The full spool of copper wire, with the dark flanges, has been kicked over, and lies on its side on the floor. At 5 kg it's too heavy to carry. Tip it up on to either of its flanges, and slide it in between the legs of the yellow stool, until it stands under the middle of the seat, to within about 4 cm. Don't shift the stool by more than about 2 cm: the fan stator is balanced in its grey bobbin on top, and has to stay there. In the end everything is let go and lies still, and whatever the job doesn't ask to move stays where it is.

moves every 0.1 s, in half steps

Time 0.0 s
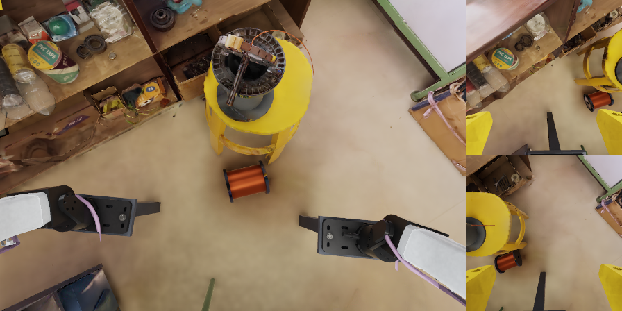C579 R591570298504588547599501489094 L413572312504591542600499493094

R486526498500500498500
R471552495498500496500
R459570495499500494500
R472538501505502493500
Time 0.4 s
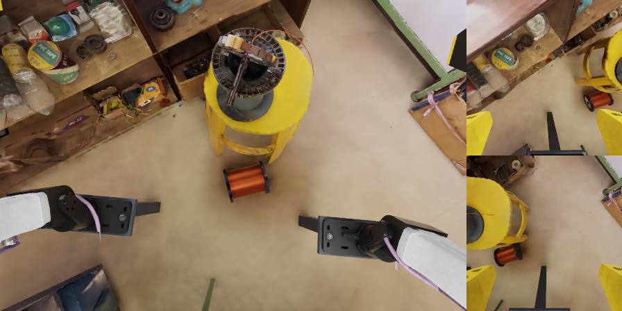C579 R586581296503591541600500492094 L413572312504591542600499493094

R477532507511504493500
R477536509513504490500
R464556504509502491500
R477536507509504493500
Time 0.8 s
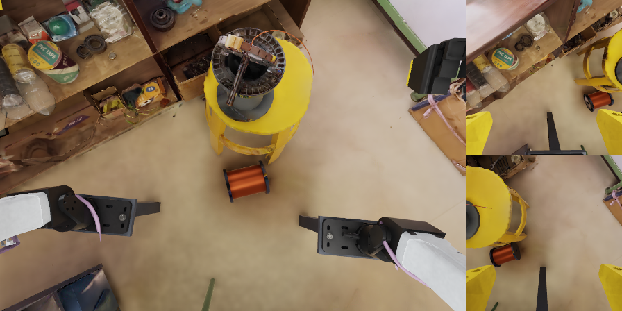C579 R580591294505591541600497494094 L413572312504591542600499493094

R479534511511506493494
R477540511513508492494
R466556504511504493500
R478538505509506495500
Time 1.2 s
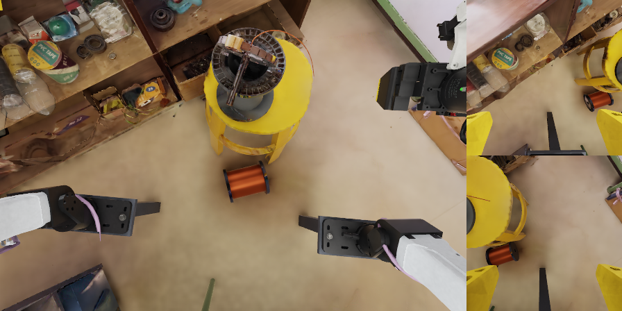C579 R575601293508591541600494495089 L413572312504591542600499493094

R481534508511506495495
R477540509513506494495
R466558502511504493500
R476538505511506495500
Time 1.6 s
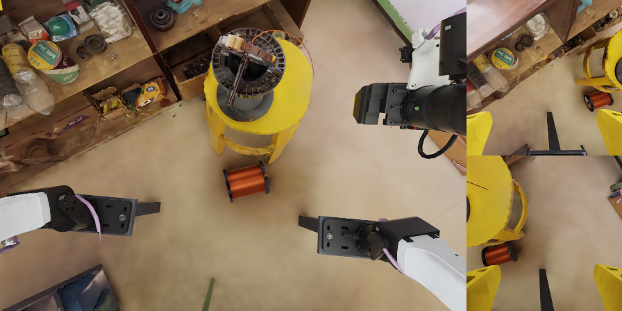C579 R569611292510591541599491496085 L413572312504591542600499493094

R479536509513506494494
R477538509515508494494
R468558502513504494500
R478538505514506496500
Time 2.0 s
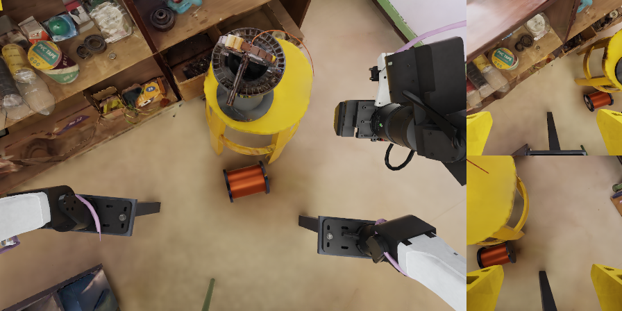C579 R565621290513590542599487497080 L413572312504591542600499493094

R481538506516508496494
R475544509516506496494
R468562500511504495500
R478544503509506495500
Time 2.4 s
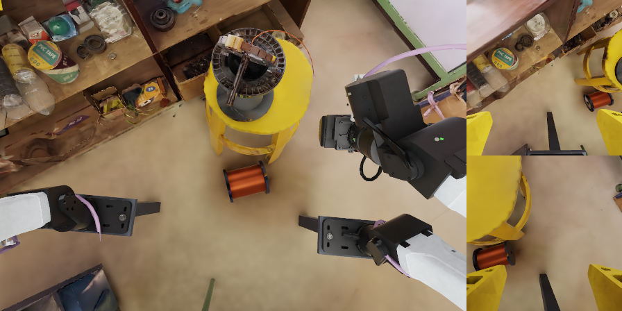C579 R560631287515589543599485498075 L413572312504591542600499493094

R477540507514508496494
R473544507516506496494
R468564498514504496500
R478546501512506497500
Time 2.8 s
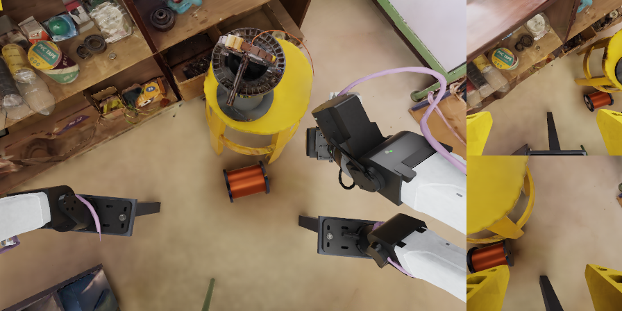C579 R556641285517588544598481499069 L413572312504591542600499493094

R476540505516506498494
R470542506518506500494
R467562496516504496500
R478544499514506498500
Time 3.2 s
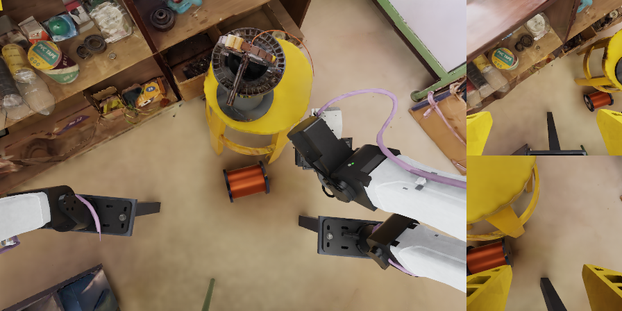C579 R552651282519587546598478501064 L413572312504591542600499493094

R476540503516506500494
R472542501518506502494
R469562490516502498500
R479546493514504498500
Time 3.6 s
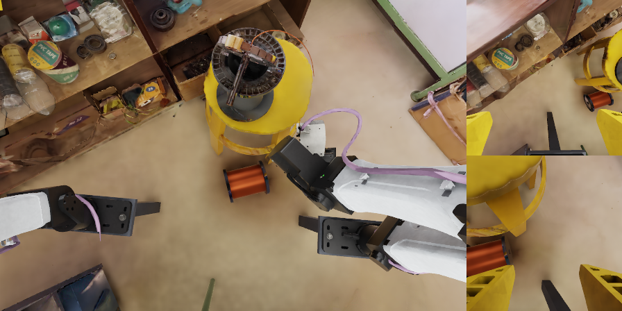C579 R548661278521585548597476502059 L413572312504591542600499493094

R478542499516504502494
R472546499519504504494
R472564487516500502500
R481546492514502502500
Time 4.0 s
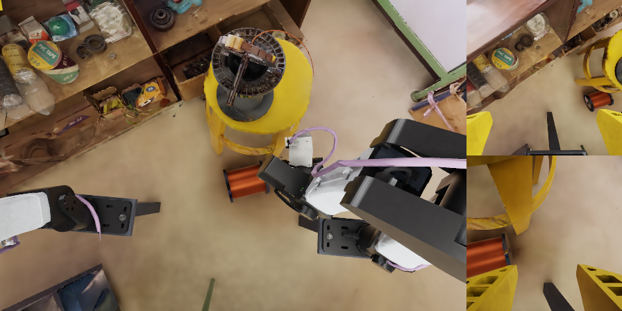C579 R545671275521584550596474504054 L413572312504591542600499493094

R478542499519504506494
R472548499521502505494
R472566489518498502500
R477546495515500504500
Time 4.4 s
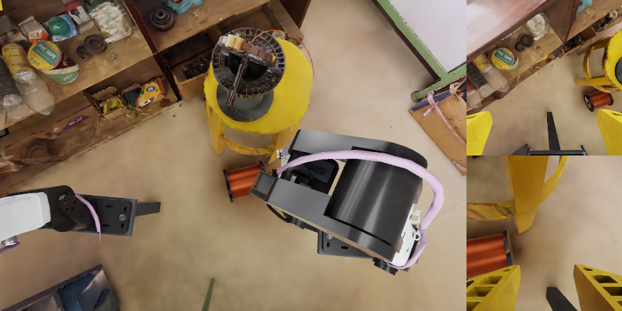C579 R542681271520582554596473506048 L413572312504591542600499493094

R476544499517502508500
R478552499519500508500
R480572488519496504500
R491550491514498502500
